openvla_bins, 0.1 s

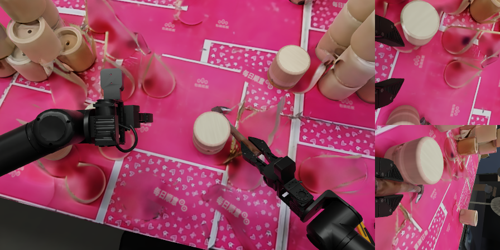R 201 62 935, -46 -56 69, 84 -51 15, 25. L -159 -17 823, -2 1 100, 100 -4 2, 62. Camera 1021, 0 -31 -95

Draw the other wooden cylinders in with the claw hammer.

127 130 127 128 128 128 0 128 128 128 128 128 128 146
